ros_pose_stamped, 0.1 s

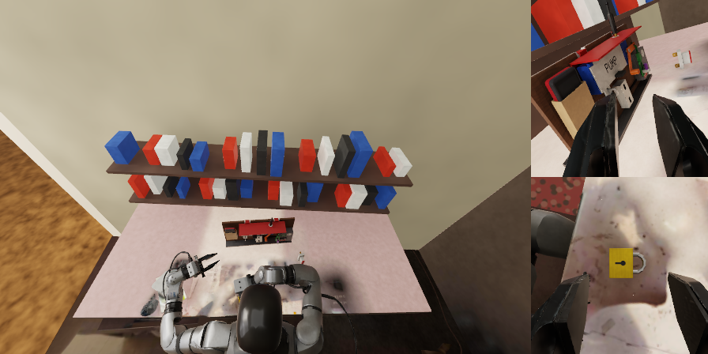R 168 82 62, -17 47 -86, 95 32 -2, 55. L 270 213 158, 51 -86 7, -79 -50 -36, 25. Camera -69 12 1021, 70 1 -72, 4 -100 3
right_pose: {position: {x: 0.1679, y: 0.0818, z: 0.0620}, orientation: {x: -0.567, y: -0.782, z: -0.146, w: 0.216}}
right_gripper: {position: 0.0549}
left_pose: {position: {x: 0.2702, y: 0.2131, z: 0.1578}, orientation: {x: 0.522, y: -0.440, z: 0.690, w: 0.239}}
left_gripper: {position: 0.0245}

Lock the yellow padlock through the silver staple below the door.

right_pose: {position: {x: 0.1681, y: 0.0831, z: 0.0607}, orientation: {x: -0.567, y: -0.781, z: -0.151, w: 0.213}}
right_gripper: {position: 0.0563}
left_gripper: {position: 0.0253}
